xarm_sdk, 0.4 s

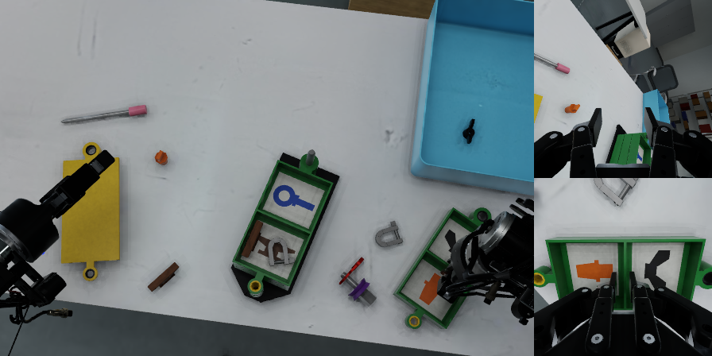R 313 -291 32, -1 1 -100, 87 -50 -1, 19. L 382 262 196, 81 -46 -37, 9 -52 85, 52. Camera 174 -2 1019, 25 3 -97, 11 -99 0
right.set_servo_cartesian([313.0, -291.0, 31.9, -179.5, -0.1, 60.1])
right.set_gripper_position(179)
left.set_servo_cartesian([381.6, 262.0, 196.4, 113.3, -22.5, 51.1])
left.set_gripper_position(497)

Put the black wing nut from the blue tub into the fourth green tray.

right.set_servo_cartesian([334.0, -291.7, 113.4, -185.3, -3.3, 48.7])
right.set_gripper_position(264)
left.set_servo_cartesian([381.6, 262.1, 196.4, 113.3, -22.4, 51.1])
left.set_gripper_position(503)
